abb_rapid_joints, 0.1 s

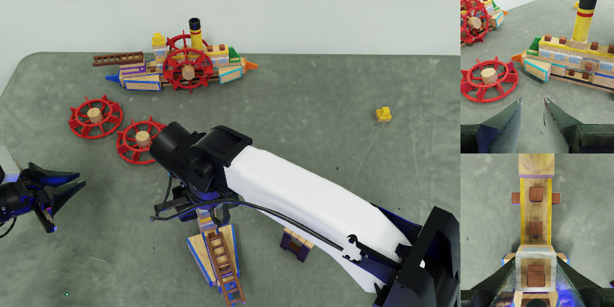R joints 52 118 109 -66 9 31, 308 37 123, 24 9 -97, 33 -94 0, 31. L joints 21 81 44 -15 61 49, 344 272 148, 59 -70 -40, -76 -65 0, 19. Camera 5 -8 708, 58 0 -81, 1 -100 0
T_ROB_R: MoveAbsJ [52.2,117.7,108.5,-66.2,8.6,31.0], vmax, fine, tool0;
T_ROB_R: g_MoveTo 31.1;
T_ROB_L: MoveAbsJ [21.1,80.7,44.3,-14.6,60.8,48.6], vmax, fine, tool0;
T_ROB_L: g_MoveTo 19.5;

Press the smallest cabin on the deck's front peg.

T_ROB_R: MoveAbsJ [52.2,117.8,108.1,-65.8,8.6,31.0], vmax, fine, tool0;
T_ROB_R: g_MoveTo 0.0;
T_ROB_L: g_MoveTo 19.1;
